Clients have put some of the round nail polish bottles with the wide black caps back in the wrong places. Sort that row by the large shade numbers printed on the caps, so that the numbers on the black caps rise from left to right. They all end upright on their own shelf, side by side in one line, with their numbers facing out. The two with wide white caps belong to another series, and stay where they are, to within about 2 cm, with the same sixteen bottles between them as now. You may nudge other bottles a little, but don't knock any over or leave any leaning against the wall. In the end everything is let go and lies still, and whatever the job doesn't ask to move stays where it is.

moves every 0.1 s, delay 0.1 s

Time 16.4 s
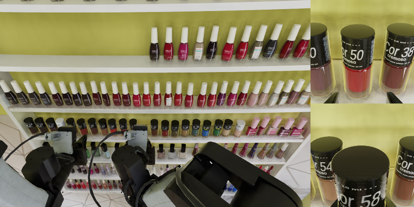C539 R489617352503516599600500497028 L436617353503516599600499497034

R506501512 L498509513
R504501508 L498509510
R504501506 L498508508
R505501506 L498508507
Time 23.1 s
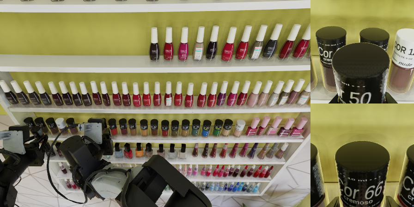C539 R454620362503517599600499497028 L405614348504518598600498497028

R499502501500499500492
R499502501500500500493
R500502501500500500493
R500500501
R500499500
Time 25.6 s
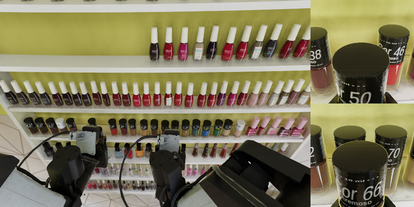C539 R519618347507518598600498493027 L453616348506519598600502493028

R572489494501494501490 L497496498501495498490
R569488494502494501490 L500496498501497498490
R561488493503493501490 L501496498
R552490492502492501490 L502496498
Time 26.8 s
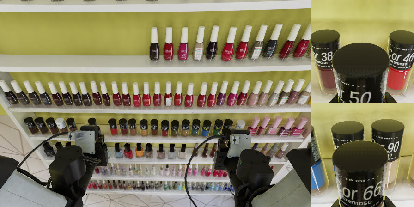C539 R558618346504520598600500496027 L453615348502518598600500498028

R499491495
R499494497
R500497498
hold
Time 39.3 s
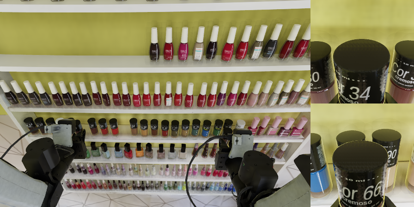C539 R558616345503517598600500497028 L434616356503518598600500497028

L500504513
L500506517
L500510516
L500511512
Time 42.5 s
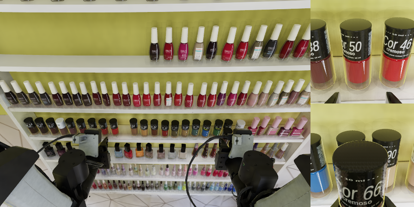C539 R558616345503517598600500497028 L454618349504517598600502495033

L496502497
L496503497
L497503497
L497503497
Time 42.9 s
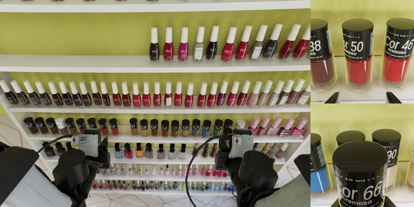C539 R558616345503517598600500497027 L454618349504517598600500496033

L497503497
L498503497
L499503497
L499502498
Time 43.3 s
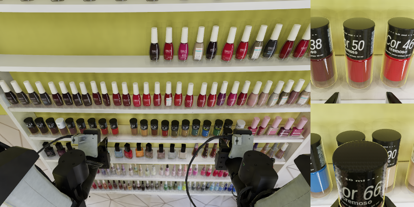C539 R558616345503517598600500497027 L454619348504517598600500496033

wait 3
L500500503
L499501507
L499502516
L498503525
L498500527
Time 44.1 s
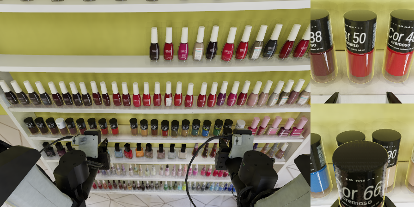C539 R558616345503517598600500497027 L453621350503519598600500497033

L500498523
L502497515
L502497511
L501496509
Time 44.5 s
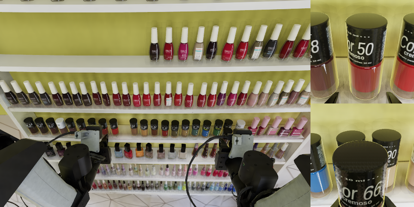C539 R558616345503517598600500497027 L453621354502519598600500498033

L501496509
L501496509
L501496509
L501497509
L501500509
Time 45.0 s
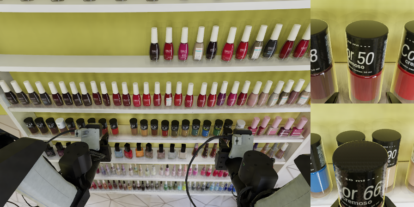C539 R558616345503517598600500497027 L453620356503518598600499497033

L501500513
L501500517
L501499516
L500499512
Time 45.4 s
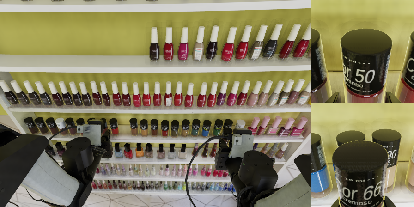C539 R558616345503517598600500497027 L453621361503518598600499497033

L500500506500500501488
L500500503500500501488
L500500502500500501492
L500500502500500501493
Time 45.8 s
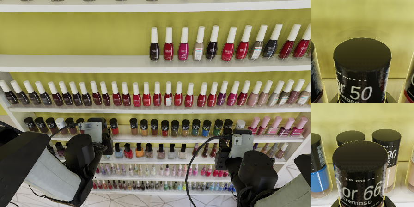C539 R558616345503517598600500497027 L453621362503518598600499497028

L500500502500500501493
L500499501
L500498500
L500490500
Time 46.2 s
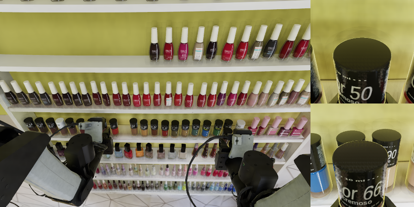C539 R558616345503517598600500497027 L454621362503518598600500497028

L500482499
L499478492
L499474486
L499476475504500499490
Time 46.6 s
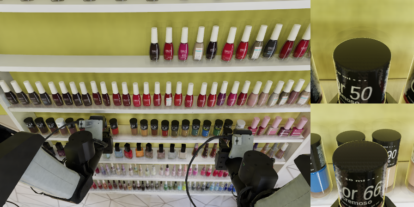C539 R558616345503517598600500497027 L453619362503521598600500497028

L500483466503500500490
L502489464
L503489466
L517488473503499499490
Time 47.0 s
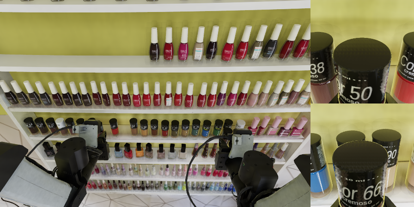C539 R558616345503517598600500497027 L453618352504522598600501496028

L528490479504498499490
L540492486504498499490
L541496490502496499490
L528499494501495498490
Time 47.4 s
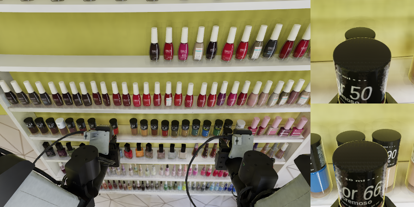C539 R558616345503517598600500497027 L467616347508520598600502492028

L516497499502494498490
L504496500502494498490
L499495501502495498490
L499495500502496498490
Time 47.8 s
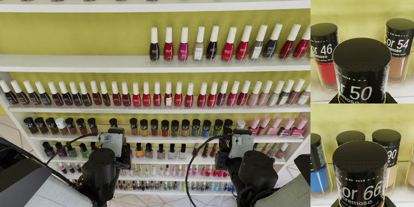C539 R558616345503517598600500497027 L471617347504519598600503495028

L501495499502498497490
L501495499501498497490
L502495499502499497490
L501495500
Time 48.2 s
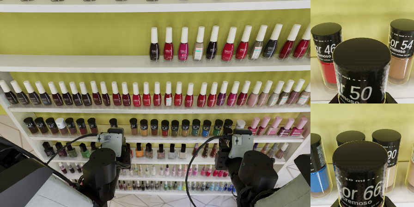C539 R558616345503517598600500497027 L471617347503519598600502496028

L501495500
L500497500
L501497500
L500497500
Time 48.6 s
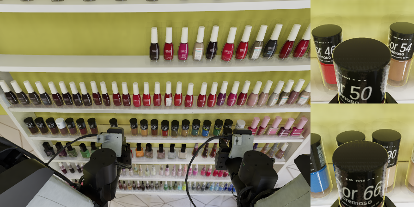C539 R558616345503517598600500497027 L471616347503519598600501497028

L500498500
hold
hold
hold
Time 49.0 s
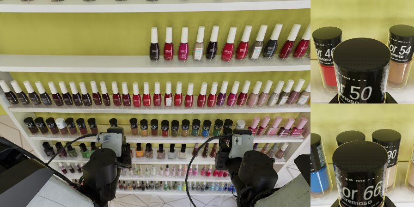C539 R558616345503517598600500497027 L471616347503518598600500497028

hold
L501500504
L502501507
L502502516
L502507523
L502510521497500502490
L499511517497500502490
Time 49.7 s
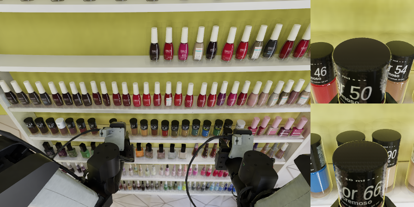C539 R558616345503517598600500497027 L473615353503516599600499498028

L499508509
L498509505
L498509502497501502490
L498509502498501502490
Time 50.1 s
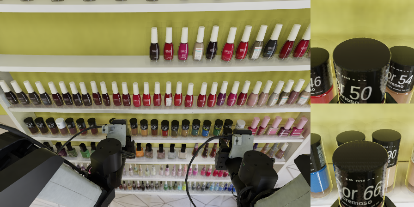C539 R558616345503517598600500497027 L473615355502516599600499498028

L498508502
L498508502
L498505505
L500503507
L500504513
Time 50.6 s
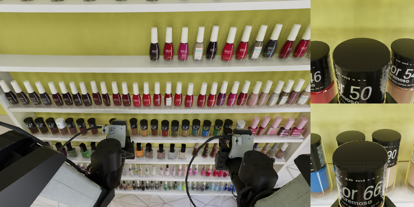C539 R558616345503517598600500497027 L472616356503517599600500497028

L501507516
L500511514
L500513510
L500511505
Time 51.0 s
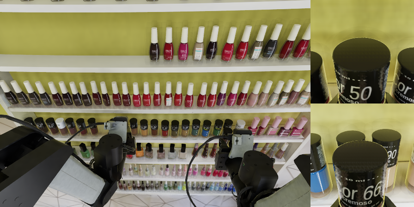C539 R558616345503517598600500497027 L472619361503518598600501497028

L500507503
L501501502
L501500501
L500500500500500500514
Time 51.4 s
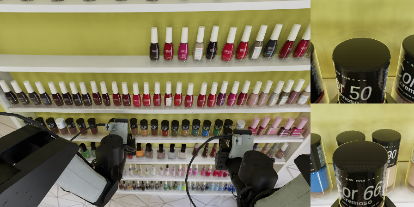C539 R558616345503517598600500497027 L472621361503518598600501497028

L500501500500500500506
hold
hold
hold
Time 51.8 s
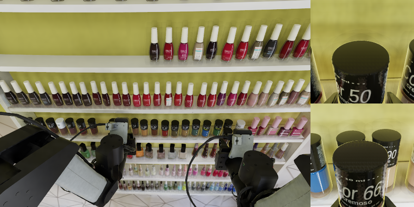C539 R558616345503517598600500497027 L473620361503518598600500497034

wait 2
L500499498
L501497497
L501493489
L500489482
L500489471
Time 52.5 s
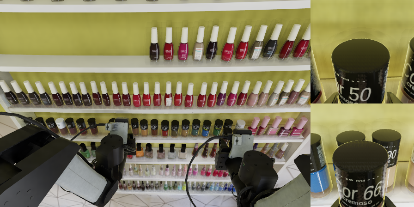C539 R558616345503517598600500497027 L472621360503519598600501497034

L500487465
L511490466
L519492470
L538494476
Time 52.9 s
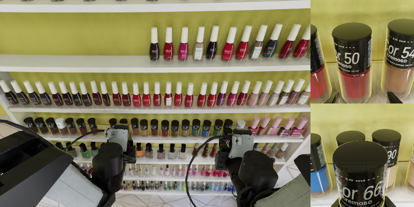C539 R558616345503517598600500497027 L477620352505519598600502494034

L551495481501497498500
L561495488501496498500
L564497494501494498500
L550503495500493499500
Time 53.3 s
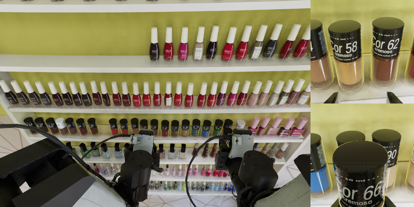C539 R558616345503517598600500497027 L499619347509519598600503491034

L536502495501493498500
L517501496501493498500
L505501498500494499500
L498501498500495499500
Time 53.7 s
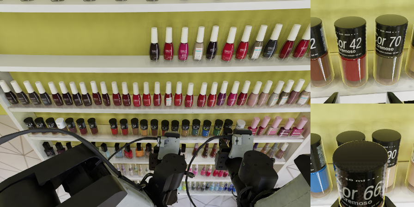C539 R558616345503517598600500497027 L510619346506517598600502493034

L497501498500496499500
L498502498500497499500
L499502498
L499501498
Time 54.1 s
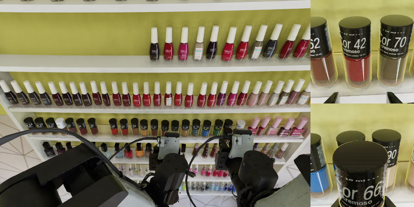C539 R558616345503517598600500497027 L509619346504517598600502495034

L499500498
hold
hold
hold
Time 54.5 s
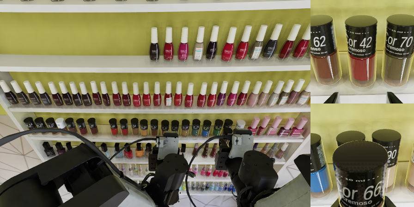C539 R558616345503517598600500497027 L509619346502517599600501497034

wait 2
L500501503
L499501507
L499503516
L499505522
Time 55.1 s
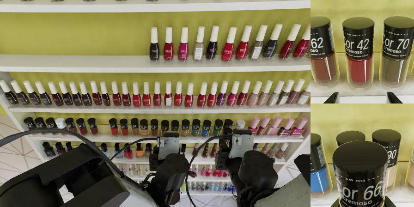C539 R558616345503517598600500497027 L510619347503516599600500497034

L497506522
L496505518
L499504510499502502500
L500503506499502502500
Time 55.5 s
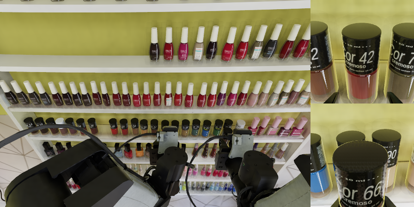C539 R558616345503517598600500497027 L509620352501516599600499499034

L500503504499502502500
L499503504499502502500
L499503504
L499503503
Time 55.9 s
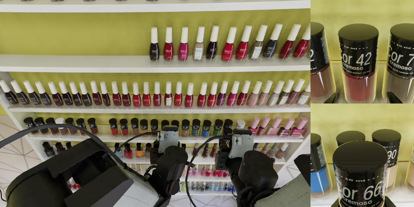C539 R558616345503517598600500497027 L509620352502517599600500498034

L498502506
L499501507
L500500513
L501500517
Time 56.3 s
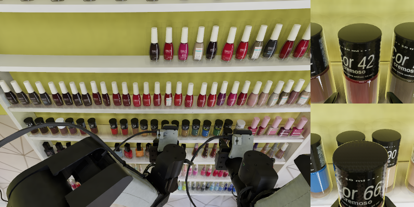C539 R558616345503517598600500497027 L509621355502518598600501497034

L500500515
L500501511
L501500506500501500487
L501500503500501500487
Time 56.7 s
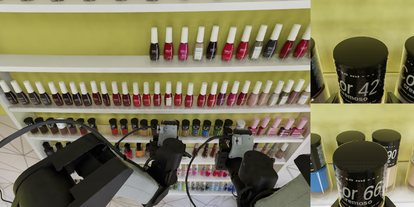C539 R558616345503517598600500497027 L509621359503517598600501497028

L500500501500500500492
L500500501500500500493
L500500501500500500493
L500499501
L500498501
L500490499
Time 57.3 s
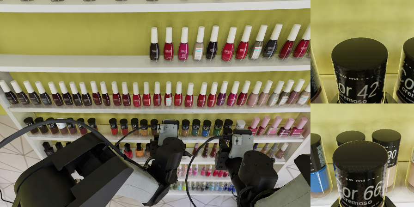C539 R558616345503517598600500497027 L509621359503518598600501497028

L501483498
L501479492
L500475486
L500475475
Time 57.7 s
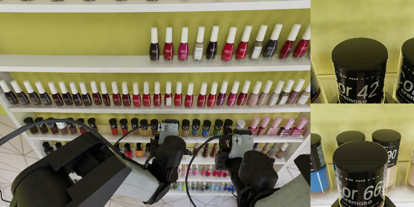C539 R558616345503517598600500497027 L509621359502520598600503497028

L499476466503500498490
R493500500 L496479463503499497490
R486500500 L490481464503499497490
R466500500 L470482474503497496490
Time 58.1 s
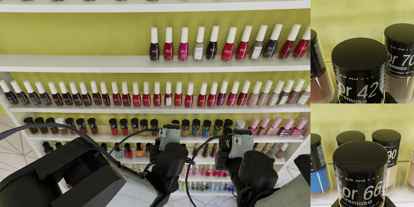C539 R557616345503517598600499497027 L509619350505521598600505494028

R448500501 L455482481503497496490
R433500502 L438483489503497496490
R430500504500504502490 L424486497503498497490
R430504503500506502490 L419489499502500498490
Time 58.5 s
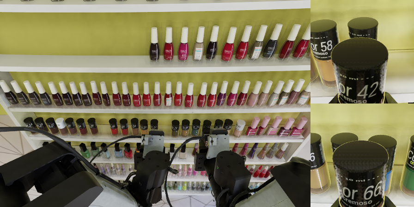C539 R534615345496517599600498504027 L491617347501519598600502499028

R433506502499508501490 L423491498501503499490
R446506501499509501490 L438491496501505499490
R457504501500509501490 L451490495502506499490
R478504502501508502490 L473490494502507499490
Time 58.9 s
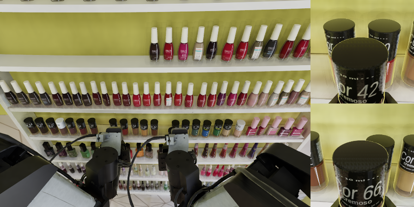C539 R512615345497517599600498503028 L464618348497520598600502503028

R489506501500507501490 L487490493502507499490
R497508501499505501490 L500488493503506499490
R497507500499503501490 L502487493504505499490
R495507500 L502487493503503499490
